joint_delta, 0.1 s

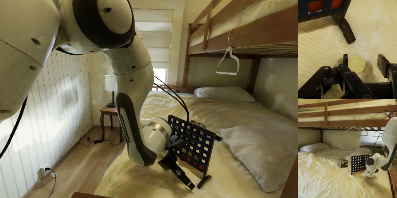R joints 2 34 -13 -123 -91 146 -60, 547 -211 133, 22 -68 -70, -73 -59 35, 52. Camera 32 -293 640, 83 48 -28, 51 -86 4

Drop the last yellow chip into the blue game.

R499525499517475510527500
